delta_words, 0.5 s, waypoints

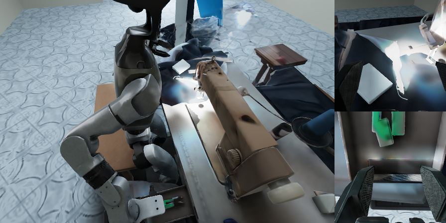R -81 613 58, 17 98 5, 25 1 -97, 49. L 9 407 715, 96 23 -15, -14 -4 -99, 82. Camera 587, 0 78 63, 100 0 0

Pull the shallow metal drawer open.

R right 36 up 21 away 13 tipaway 2 cw 1 tipright 7 close 1 L right 0
